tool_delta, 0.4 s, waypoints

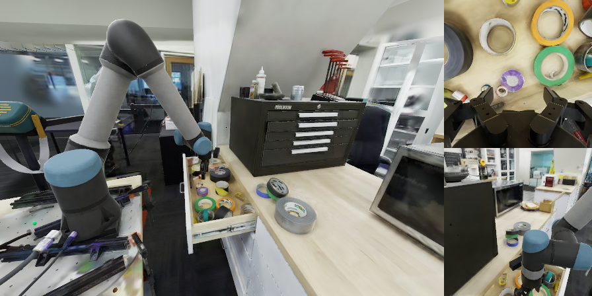R -88 468 783, -1 100 0, -11 0 -99, 82. Camera 462, 1 36 93, 100 -2 0

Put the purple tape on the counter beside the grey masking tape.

R479482577499501501501
